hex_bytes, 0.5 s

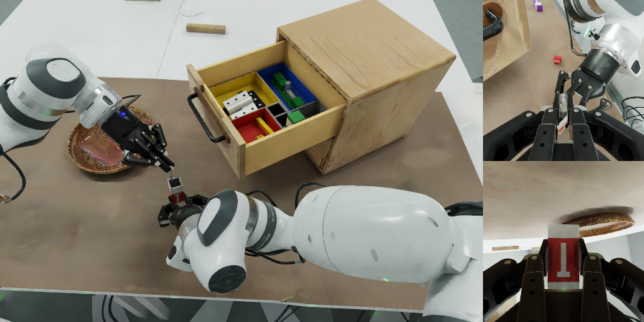R -169 753 405, -43 52 74, -90 -12 -43, 32. L -176 626 425, 68 63 -38, -40 -12 -91, 11. Camera 862, 0 82 57, 100 0 0

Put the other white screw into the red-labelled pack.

8008008008017FF808C2C8048008018067FD7FBFC1
